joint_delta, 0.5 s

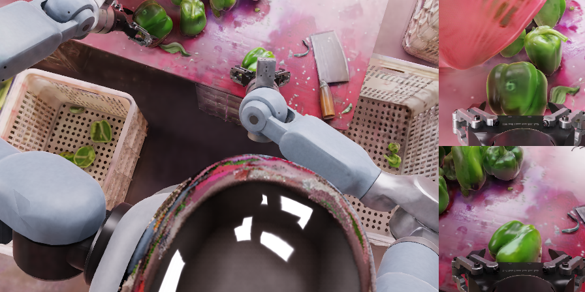R joints -19 72 -50 92 84 -21 63, 495 76 393, 61 18 -77, 28 -96 0, 104. L joints 15 -17 45 -86 -66 27 11, 495 399 398, 45 -23 -86, -45 -89 0, 103. Camera 63 26 1431, 18 7 -98, 35 -94 0

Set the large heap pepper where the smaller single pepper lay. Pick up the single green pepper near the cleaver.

R509508488474501511483500 L503484504517504494498501
